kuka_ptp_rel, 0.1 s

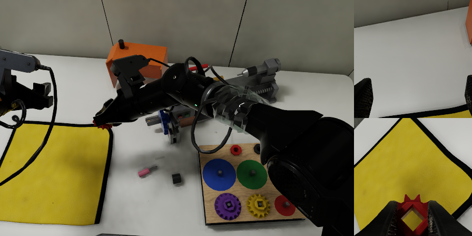R joints 42 116 -85 58 38 -46, 314 129 181, 6 78 -62, 72 -46 -52, 24. L joints -3 71 -35 9 4 -1, 357 298 226, 80 0 -60, -10 -99 -13, 71. Camera 6 -54 708, 51 3 -86, 6 -100 0

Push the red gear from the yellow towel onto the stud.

R: PTP_REL {A1 -2.30, A2 -2.21, A3 2.12, A4 1.95, A5 1.00, A6 3.57}
R: GRIP(0.0)
L: PTP_REL {A1 -2.71, A2 1.00, A3 1.33, A4 2.64, A5 -5.40, A6 -1.18}
L: GRIP(60.4)
